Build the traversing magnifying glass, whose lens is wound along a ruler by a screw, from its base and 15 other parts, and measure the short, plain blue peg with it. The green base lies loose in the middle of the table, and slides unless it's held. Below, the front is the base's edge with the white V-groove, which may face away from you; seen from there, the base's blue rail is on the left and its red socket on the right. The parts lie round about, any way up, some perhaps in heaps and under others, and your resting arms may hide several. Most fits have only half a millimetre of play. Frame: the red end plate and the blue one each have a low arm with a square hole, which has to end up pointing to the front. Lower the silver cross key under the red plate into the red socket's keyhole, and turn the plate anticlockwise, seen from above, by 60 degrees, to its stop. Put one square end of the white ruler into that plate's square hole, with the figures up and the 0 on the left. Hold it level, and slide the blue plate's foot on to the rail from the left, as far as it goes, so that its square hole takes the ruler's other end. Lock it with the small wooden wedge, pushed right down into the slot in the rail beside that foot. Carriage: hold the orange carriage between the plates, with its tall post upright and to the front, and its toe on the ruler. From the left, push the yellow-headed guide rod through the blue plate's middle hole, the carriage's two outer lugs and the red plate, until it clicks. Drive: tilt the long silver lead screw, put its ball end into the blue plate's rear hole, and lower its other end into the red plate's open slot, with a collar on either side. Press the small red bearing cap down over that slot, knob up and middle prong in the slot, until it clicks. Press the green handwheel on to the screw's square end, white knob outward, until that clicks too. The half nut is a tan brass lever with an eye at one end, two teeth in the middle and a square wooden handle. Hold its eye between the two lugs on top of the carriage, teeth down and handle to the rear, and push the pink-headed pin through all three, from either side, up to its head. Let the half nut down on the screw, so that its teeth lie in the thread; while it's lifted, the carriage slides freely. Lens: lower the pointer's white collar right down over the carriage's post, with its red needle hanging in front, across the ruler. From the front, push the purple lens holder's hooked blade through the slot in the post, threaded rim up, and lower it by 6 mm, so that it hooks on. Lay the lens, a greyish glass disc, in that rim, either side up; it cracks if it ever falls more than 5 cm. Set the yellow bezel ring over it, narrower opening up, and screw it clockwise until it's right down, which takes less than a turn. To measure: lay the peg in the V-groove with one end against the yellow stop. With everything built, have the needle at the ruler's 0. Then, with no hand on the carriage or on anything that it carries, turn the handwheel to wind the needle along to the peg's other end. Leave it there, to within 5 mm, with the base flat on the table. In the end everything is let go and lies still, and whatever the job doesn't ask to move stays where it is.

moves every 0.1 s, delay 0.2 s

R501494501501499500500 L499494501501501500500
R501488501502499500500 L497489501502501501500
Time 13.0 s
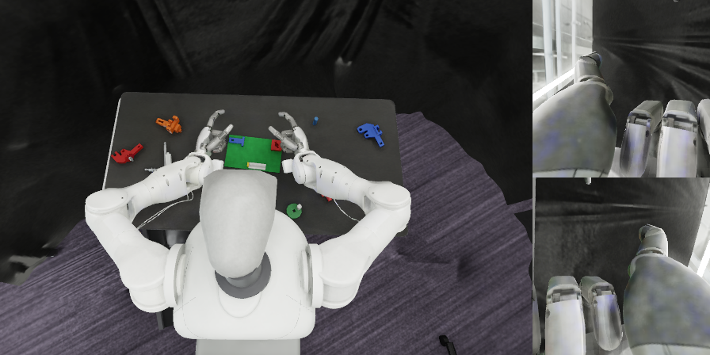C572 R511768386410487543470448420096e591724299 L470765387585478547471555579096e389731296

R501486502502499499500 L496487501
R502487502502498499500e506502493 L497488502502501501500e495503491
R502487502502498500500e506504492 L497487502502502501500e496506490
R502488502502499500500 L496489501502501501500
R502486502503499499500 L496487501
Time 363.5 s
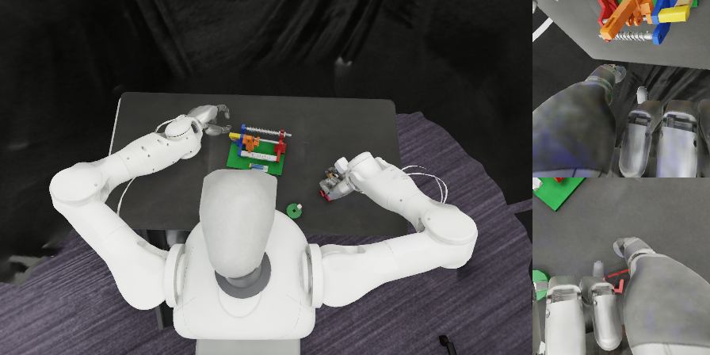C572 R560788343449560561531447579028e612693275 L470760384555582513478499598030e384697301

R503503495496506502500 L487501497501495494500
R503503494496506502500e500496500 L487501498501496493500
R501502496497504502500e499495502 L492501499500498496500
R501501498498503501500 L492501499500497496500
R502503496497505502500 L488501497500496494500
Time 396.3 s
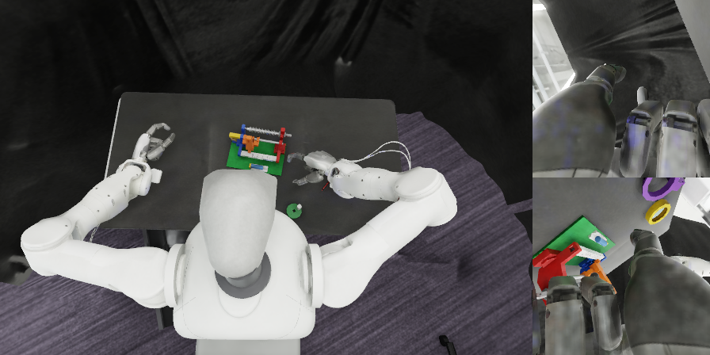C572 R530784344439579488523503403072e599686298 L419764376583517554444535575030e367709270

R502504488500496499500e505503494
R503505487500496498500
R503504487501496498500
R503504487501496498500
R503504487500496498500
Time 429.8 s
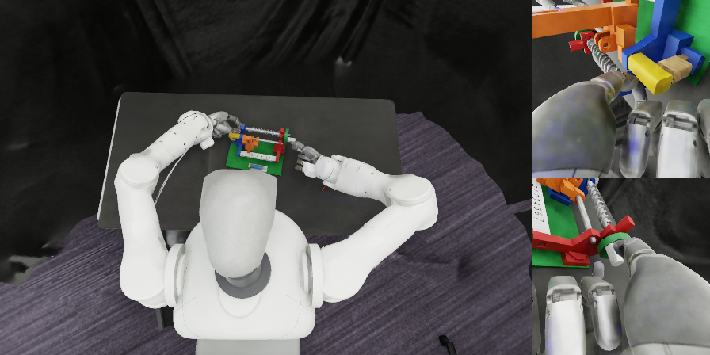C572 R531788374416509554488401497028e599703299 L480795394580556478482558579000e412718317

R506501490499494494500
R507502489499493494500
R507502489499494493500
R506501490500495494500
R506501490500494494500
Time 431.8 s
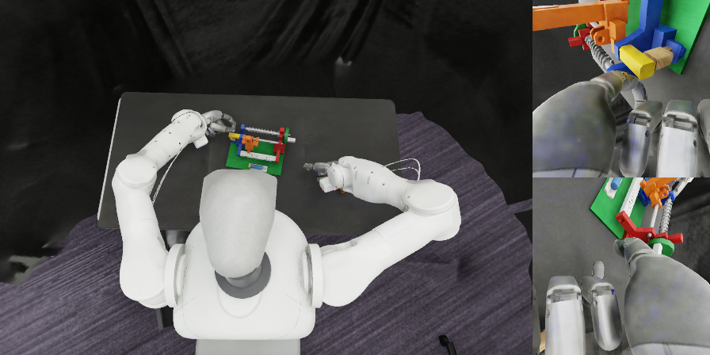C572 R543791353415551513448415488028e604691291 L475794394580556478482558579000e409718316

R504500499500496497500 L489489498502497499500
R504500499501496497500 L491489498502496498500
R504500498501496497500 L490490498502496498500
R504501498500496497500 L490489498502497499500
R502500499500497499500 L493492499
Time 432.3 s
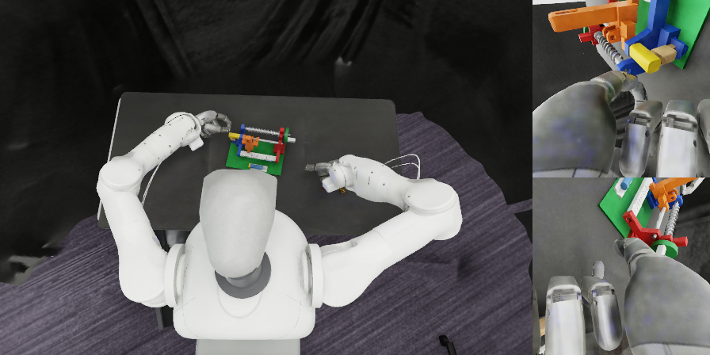C572 R545791352417555507444419483028e604689291 L470789393583554484479556580000e401715313

R503500500500497499500 L492494498502497499500
R505500500501496497500e495492506 L490493497503496498500
R505500500501496497500e494490507 L487492497503496498500
R504500501501496498500 L488492497503496499500
R504500501501495497500 L488491497503496499500
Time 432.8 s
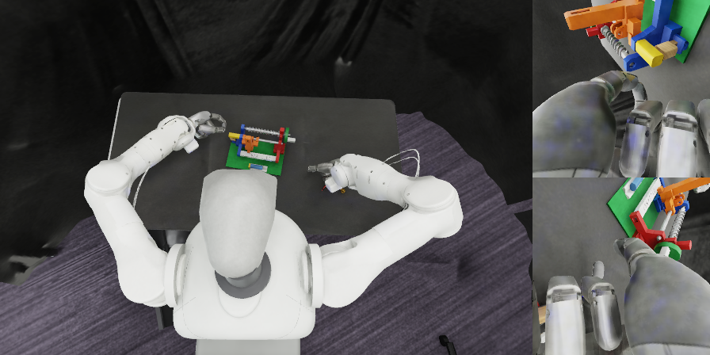C572 R547791351419559502442421479028e603687292 L466785391585552490477554581000e395712309

R504500501501495497500 L488491497503496498500
R504501500501496498500 L489492497503496498500
R505501500501496498500 L488493497503496498500
R505500501501496497500e494493506 L487493497503496498500
R505500501501495497500e493492507 L487494496503496498500
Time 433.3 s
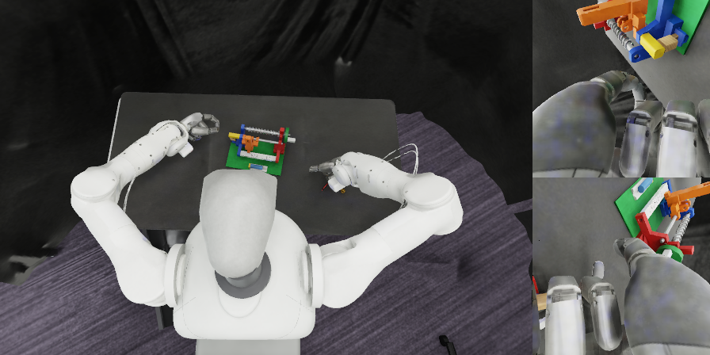C572 R549792351422563496440424473028e602685294 L460780390587549499473551582000e388711304

R504500501501495497500 L488494496503496498500
R504500501501495497500 L488493496503495498500
R505500501500495497500 L487493496503495498500
R504500500500497498500 L490495497502497499500
R504500500501497498500 L490495497502497499500
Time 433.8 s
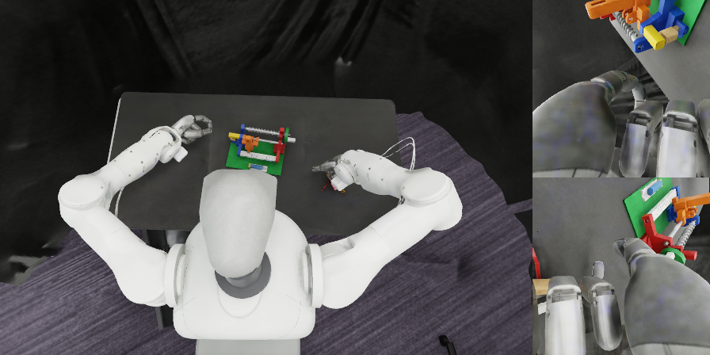C572 R552792352427567490439428466028e600682296 L454777388589545508468548582000e382710298

R504500501501495498500 L489494497503496498500
R504500501501495497500e494494505 L487493497503496498500
R505500501501495497500e494494505 L487494496503496498500
R505500501501495497500 L487493496503495498500
R505500500501496497500 L488494495503495498500
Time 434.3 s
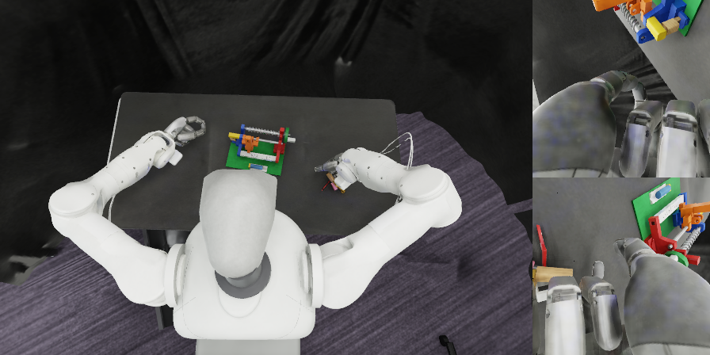C572 R554792352431571485439432461028e598681297 L448773386590541516465545582000e378709292

R503500500501497498500 L490495497503497499500
R503500501501496498500 L490495497502497499500
R505500501501495498500 L489494496503496498500
R505501501501495497500 L487493496503495498500
R505501501501495497500 L487494496503496498500
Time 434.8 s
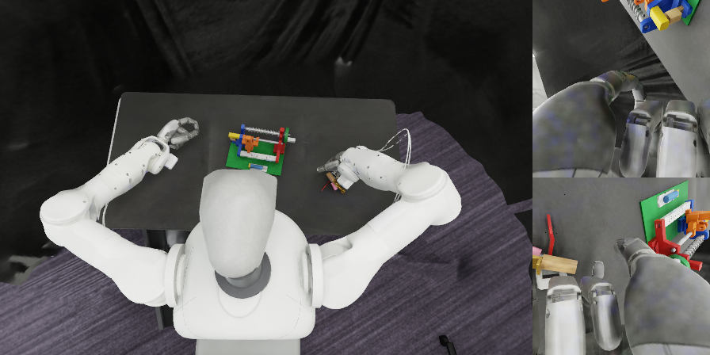C572 R556792352436574481439435455028e597679298 L442770384590537524461543581000e374709287

R505500501501495497500 L487493496503496498500
R504500500501496497500 L488494496503495498500
R503500500500497498500 L491495497502496498500
R504500501500496498500 L490496497502497498500
R505500501501495498500 L488495496503496498500
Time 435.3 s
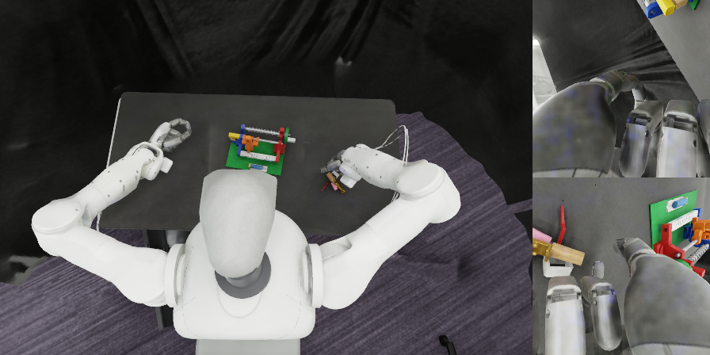C572 R559793351442578477439439449028e596678299 L436767382589532532456541580000e371708281

R505500501501495497500 L487494496503495498500
R504500500501496497500 L488494496503496498500
R504500500501496498500 L489495496503496499500
R504500501501496498500 L489496496502496499500
R503500501501496498500 L490496497502497498500
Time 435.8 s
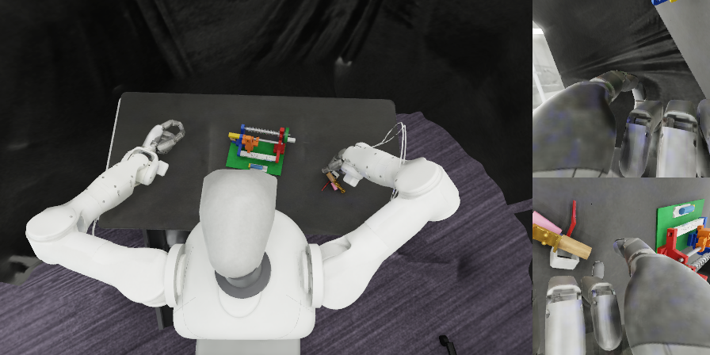C572 R561793351447581473441443443028e595677300 L430764380588527540452538579000e369708276

R502500500 L494498499
R502500500500498499500 L495500498501498500500
R503500501500497498500 L493500498502497499500
R503500501501497498500 L492501498502497499500
R502500500 L493501498
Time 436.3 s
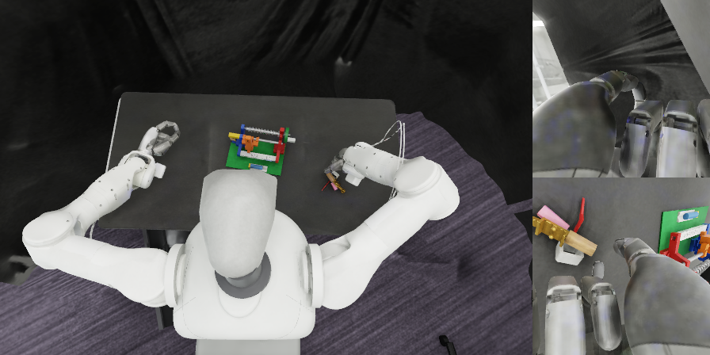C572 R563793351452583471443445439028e594677300 L426763379586524545449537578000e368708273

R502500500500498499500 L494501498501498499500
L495501498
R501500501501498499500 L495501498501498499500
R501500501 L495501498
R501500500500498499500 L496501498501499500500
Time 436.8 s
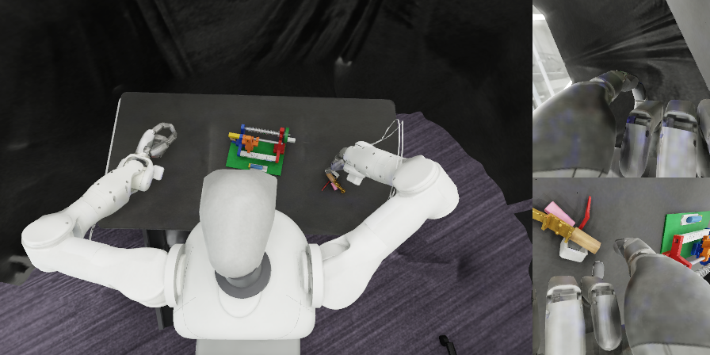C572 R564793351455584470444447437028e593676301 L423763378585521548447537577000e368708272

R501500500 L496500499502499500500
R501500500 L496500499501498499500
R501500500500499499500 L496501499
R501500501 L497501499501499500500
R502500501501498499500 L497500499
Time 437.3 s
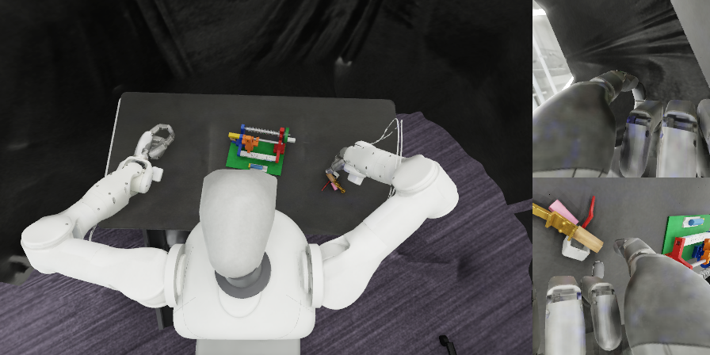C572 R565793351457585469444448435028e593676301 L421763377584519550446536576000e367708271

L496500499501499500500
R501500500 L496500499501498499500
R501500500500499499500 L496501499
L497501499
R501500500500498499500 L496501499501499500500
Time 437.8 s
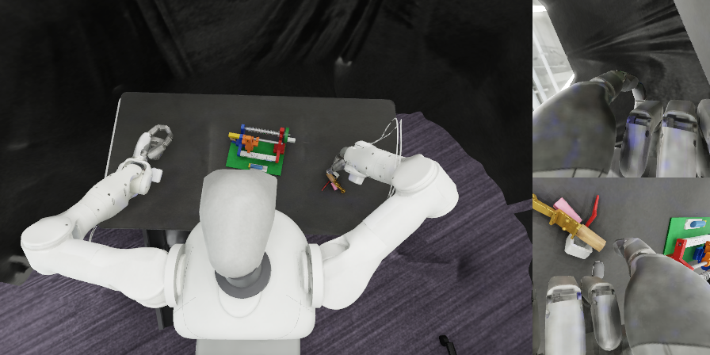C572 R566793351459585469445449434028e593675301 L420763377583518552445536575000e367708270

L497500499
hold
hold
hold
R499503500500500501500
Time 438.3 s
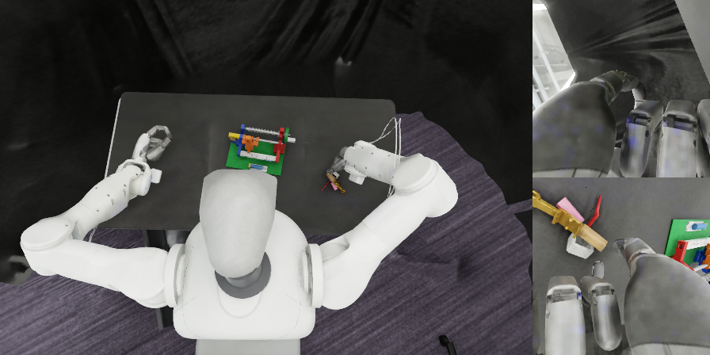C572 R566793351460586468446450433028e592675302 L419764376583517553444535575000e367709270

R498507499499500502500
R498507498
R498506499
R498506500499500501500
R499504499
R499503499
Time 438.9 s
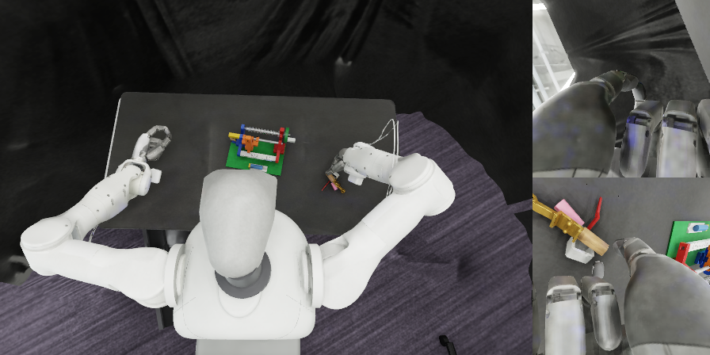C572 R565796351458585467447448433028e592677303 L419764376583517553444535575000e367709270

R499504499499500501500
R499504499
R499504499
R499503500
R499503500499500501500
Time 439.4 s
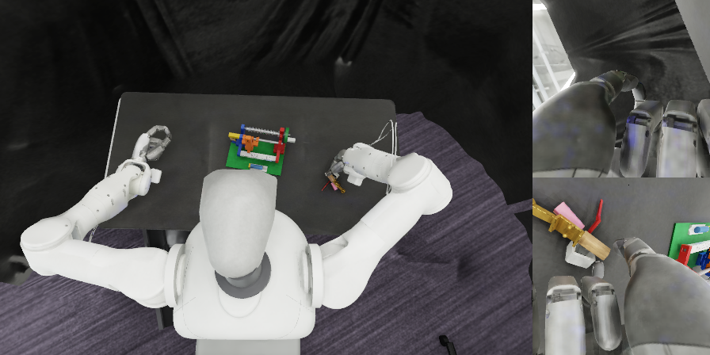C572 R565798350457584465448446434028e592679304 L419764376583517553444535575000e367709270

R499503500
R499503499
R499503499
R499503500499499501500
R499503500
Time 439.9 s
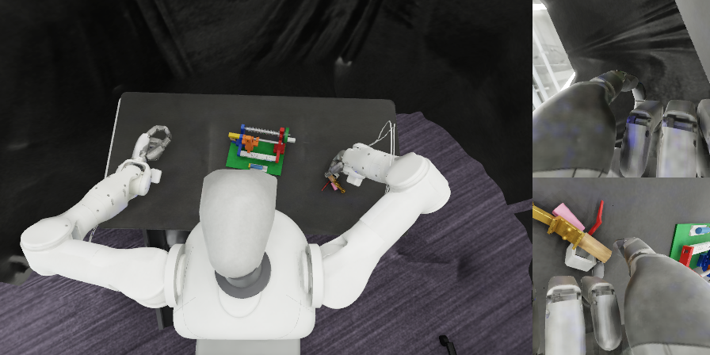C572 R564800350457583465448445435028e591680305 L419764376583517553444535575000e367709270

R499503499
R499502500
R499502500
R499502500
R499502500
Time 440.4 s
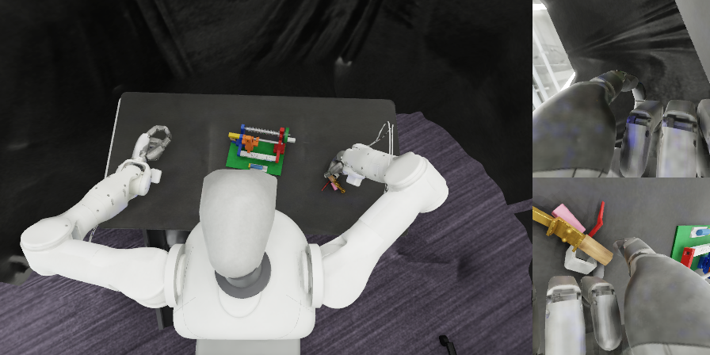C572 R564801350456582464449444435028e591682305 L419764376583517553444535575000e367709270

hold
hold
hold
hold
R500500500500500500473
R500500500500500500473
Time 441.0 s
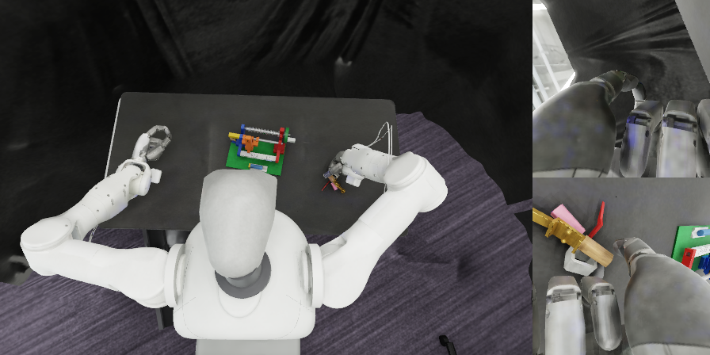C572 R564802350456582464449444435028e591682306 L419764376583517553444535575000e367709270

R500500500500500500491
R500500500500500500491
R500500500500500500491
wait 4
L506498498503502503532
L511496496506505505532
L512496495507506506520
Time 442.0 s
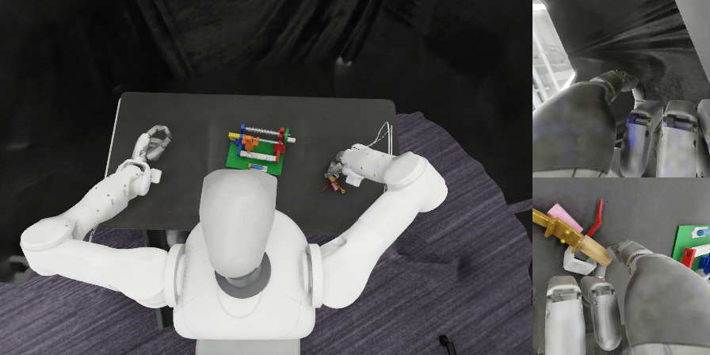C572 R564802350456582464449444435012e591682306 L419763376583517553444534576005e367709270

L509497496505504505500
L510496497505504504500
L512495496507505505500
L512496495507505506500
L510497496505504505500
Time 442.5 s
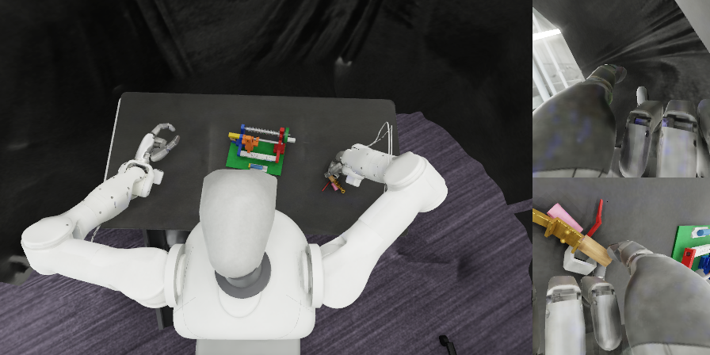C572 R564802350456582464449444435012e591682306 L425761374586519548449519584029e367709271

L510496496505505505500
L512495496506506506500
L512495496507505506500
L509496496506504504500
R500494500 L509497496505504504500
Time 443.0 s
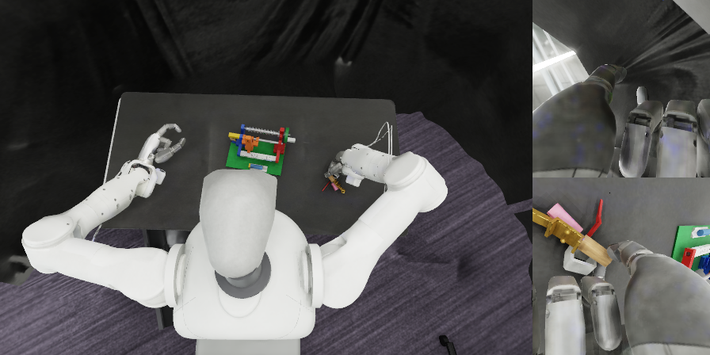C572 R564802350456582464449444435012e591682306 L431759371588523542456504590029e367709271

R500488500 L510497496505504505500
R501486500 L511496496505505505500e500505498
R501486499 L510496496506505505500e500505498
R500491499 L505499497503503503500
R496493500499501503491 L507498498504503503500
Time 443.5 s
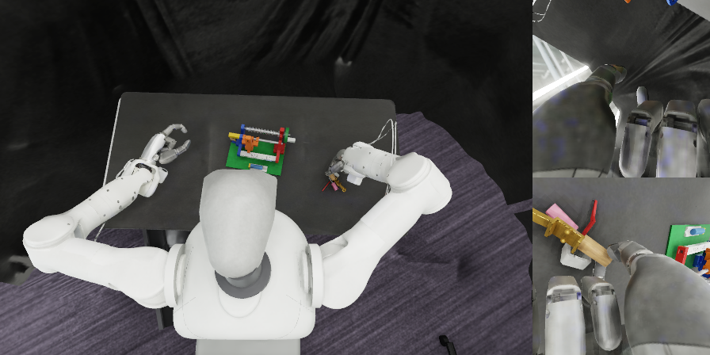C572 R564797350456582464449444435012e592679304 L436757368589527537464491593029e368709272

R492492499497502507491 L510497497505504505500
R490491499496502508491 L511496496506504505500
R490491499496502508491 L510496496506504505500
R494494500498501505491 L506497497503503503500
R494494500498501505491 L506497497503503503500
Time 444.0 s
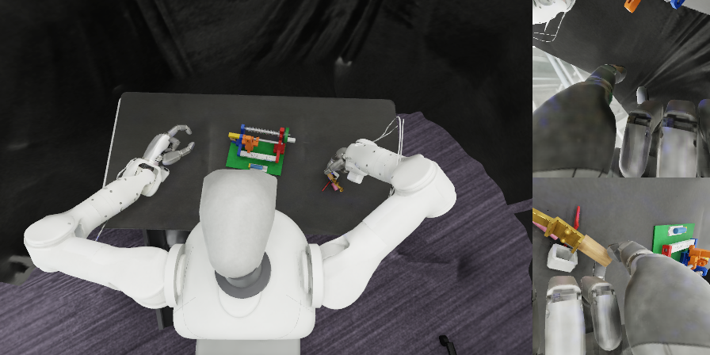C572 R560792350447576462453437438012e593678302 L440756366589530534471479593029e368710272

R491492499497501508491 L509497496505504505500
R490491499496502509491 L511496496506505505500
R490491499496502508491 L511496496506505505500
R495494499498501505491 L506498498503503503500
R495494499498501505491 L506498498503503503500
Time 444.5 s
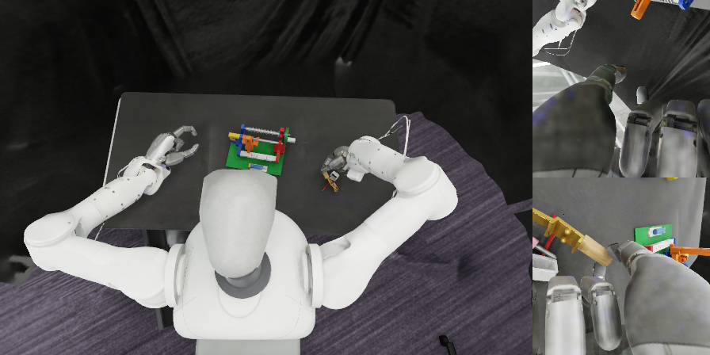C572 R556788350437566460461428443012e594679301 L445754364589534530480469593029e368709273

R491492499496501507491 L510497497505504505500e500504499
R490491499496501509491 L511496496506504505500e500504499
R490491499496502509491 L510497495505504505500
R494495500498501505491 L506498498503503503500
R494495500498501505491 L506498498504503503500
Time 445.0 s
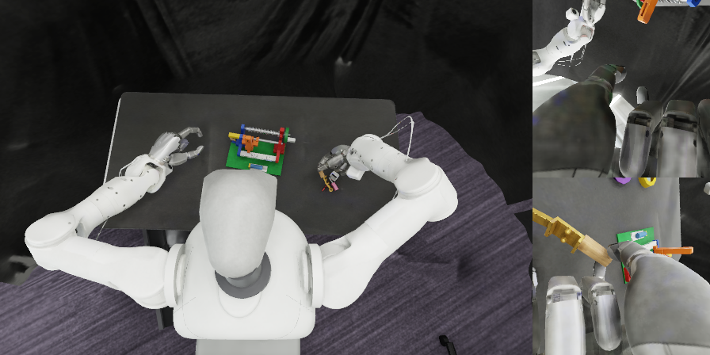C572 R551784350428555458470420448012e595680300 L450752362588539528490459591029e368710273

R492492499497502507491 L509496496505504505500
R490490499496502508491 L511495496506505505500
R490490499496501508491 L511496496506505505500
R494495499498501505491 L506498498503503503500
R494495499498501505491 L506498498503503503500
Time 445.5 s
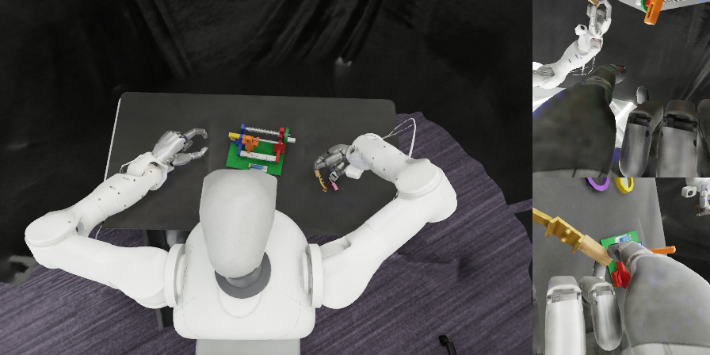C572 R547779350420543457479414453012e596681300 L454751360587543525500450587029e368710274

R491492499497501508491 L509497496505504505500
R490491499496502509491 L511496496506504505500
R491491499496502508491 L511496496506504505500
R495494499498501505491 L506498498503503503500
R494494499498501505491 L506497498503503503500
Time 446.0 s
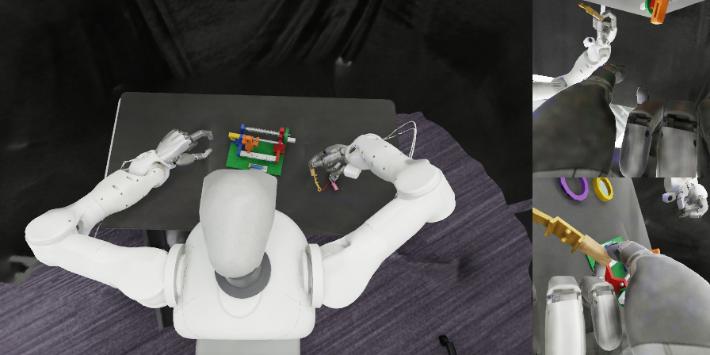C572 R543775349414529458490410458012e596683300 L458749358585548523510442581029e369709275

R491492499496501507491 L509496496505504505500
R490491499496501508491 L511496496506505505500
R490491499496502509491 L511496496506505505500
R494495499498501505491 L507498498503503503500
R494495499498501505491 L506498498503503503500
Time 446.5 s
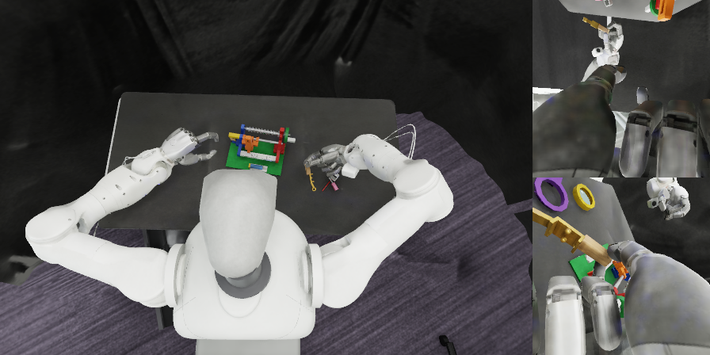C572 R539771349410516459501407463012e596685301 L463748356583552522521436574029e369708277

R491491499497501508491 L509497496505504505500
R490490499496501508491 L511496496506504505500
R490491499496502508491 L511495496506505505500
R494495499498501505491 L506497498503503503500
R494494499498501505491 L506498498503503503500
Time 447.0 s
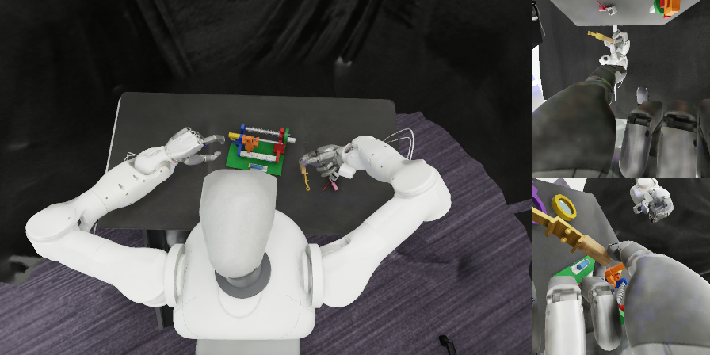C572 R534767349408502460512406468012e596687302 L467746354580556521531432566029e370708278

R491492499496501508491 L509497496505504505500
R490491499496501509491 L511495496506504506500
R490491499496502508491 L511496496506505505500
R494494499498501505491 L506498498503503503500
R494494499498501505491e503507498 L506497498503503503500
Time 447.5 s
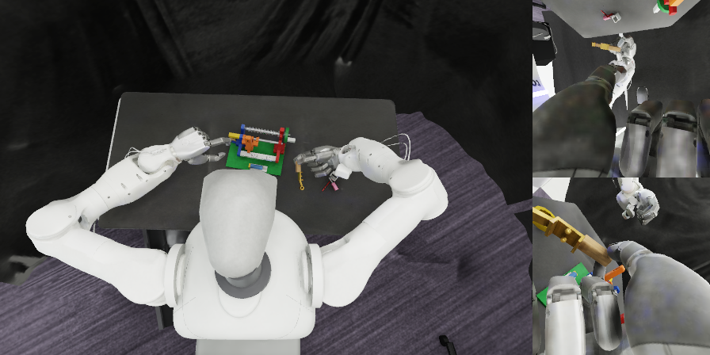C572 R530763349408487463524407472012e595689303 L472745351577561521541429557029e370707280

R491492499497501507491e503508498 L509496496505504505500
R491491498496501509491 L511496495506505505500
R490490499496502509491 L511496496506505505500
R494495499498501505491 L507498498504503503500
R494495499498501505491 L507497498504502503500
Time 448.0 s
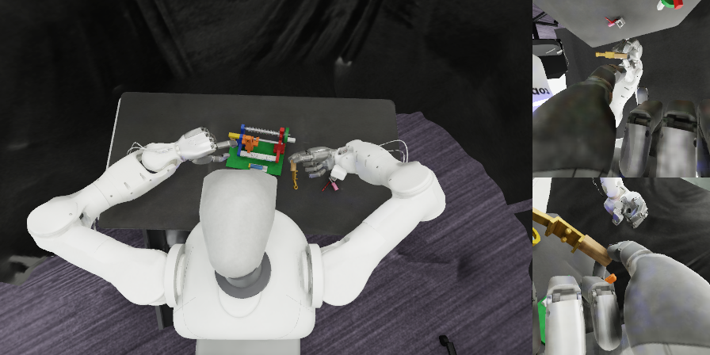C572 R526759349410473467536410476012e596692303 L476743349573565521550428547029e371706282

R491492499496501507491 L509496496505504505500
R489490499496501509491 L510496496505505505500
R490490499496501509491e503510498 L511496496506505505500
R494495499498501505491e505509495 L507498497504503503500
R495495499498501505491 L506498498503502503500
